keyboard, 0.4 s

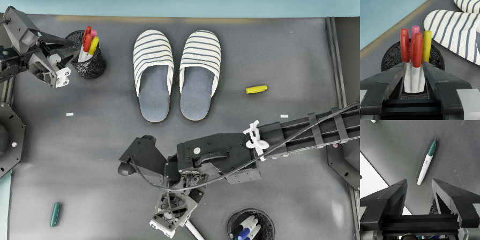R -4 673 10, -8 94 -32, 50 32 81, 32. L -255 667 372, 63 52 57, 67 0 -74, 20. Camera 784, -1 96 28, 100 1 0

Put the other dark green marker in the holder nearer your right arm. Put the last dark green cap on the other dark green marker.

L> a22 r26 s25 k1 e4 j7 z5
